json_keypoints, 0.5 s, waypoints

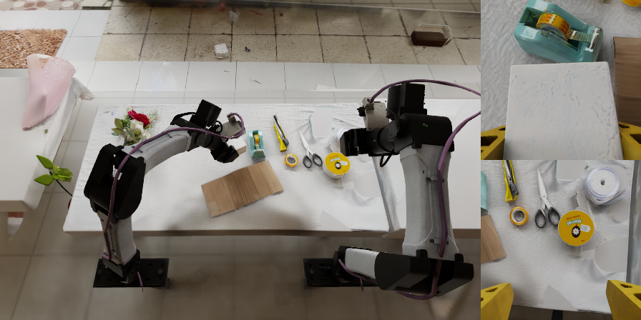R 281 -323 277, 43 7 -90, 9 -100 -3, 67. L 388 22 84, 25 -53 -81, -88 -48 4, 59. Camera -98 -8 911, 47 -1 -88, 0 -100 0
{"right": {"points": [229.6, -330.8, 385.6, 276.9, -279.3, 278.7, 284.5, -366.3, 275.9]}, "left": {"points": [357.8, 84.7, 181.4, 353.0, 2.7, 85.4, 422.6, 40.3, 82.4]}}

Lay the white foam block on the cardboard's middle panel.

{"right": {"points": [269.5, -265.6, 311.8, 306.8, -219.3, 206.6, 317.0, -245.7, 202.5]}, "left": {"points": [273.5, 25.0, 185.4, 334.4, -33.2, 92.5, 357.0, 36.7, 92.5]}}
